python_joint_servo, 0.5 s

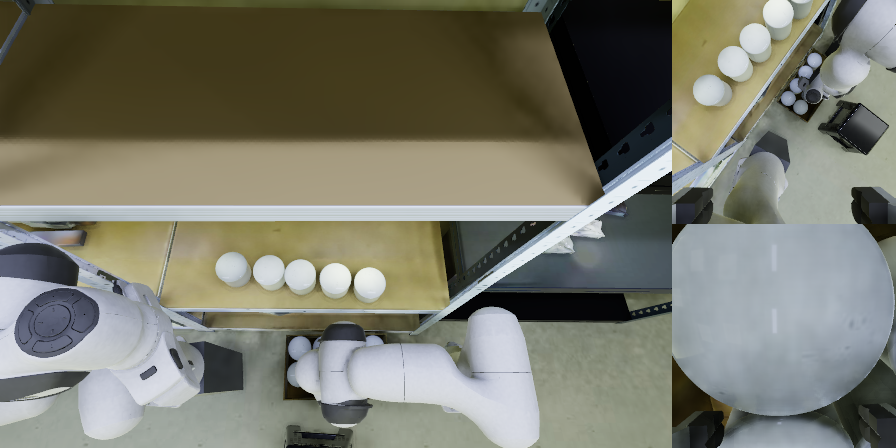R joints 11 95 -2 -96 -3 168 44, 14 -75 -398, 4 -40 -92, 100 7 1, 78. L joints 8 -77 -3 -154 -2 79 25, 33 224 442, 2 -2 -100, -81 -59 0, 78. Camera -23 -48 1092, 41 0 -91, 2 -100 1
right.servo_j([0.193, 1.666, -0.027, -1.677, -0.055, 2.929, 0.776])
right.gripper.move(0.078)
left.servo_j([0.148, -1.342, -0.054, -2.696, -0.041, 1.383, 0.437])
left.gripper.move(0.078)

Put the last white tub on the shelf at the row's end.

right.servo_j([0.183, 1.722, -0.014, -1.597, -0.050, 2.899, 0.776])
right.gripper.move(0.077)
